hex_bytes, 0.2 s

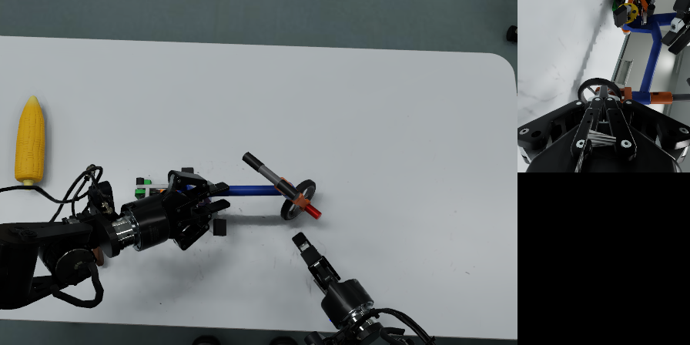R 73 980 181, -51 29 81, -31 -94 14, 0. L -62 898 240, 80 43 42, 0 -70 71, 29. Camera 1044, 0 95 30, 100 0 0

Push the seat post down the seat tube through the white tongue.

800800800800800800FFF7FD82979C8748D17CDA81
